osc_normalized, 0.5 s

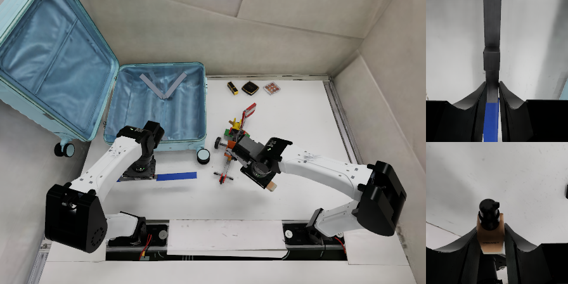R 171 -139 88, 21 -2 -98, 75 -64 18, 28. L 191 280 91, -2 36 -93, 100 6 0, 16. Camera -115 39 850, 51 0 -86, -1 -100 -1

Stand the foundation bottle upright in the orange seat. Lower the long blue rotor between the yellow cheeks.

[0.103, 0.093, 0.182, 0.208, -0.488, -0.171, 1.00, 0.000, 0.000, 0.000, 0.000, 0.000, 0.000, 1.00]
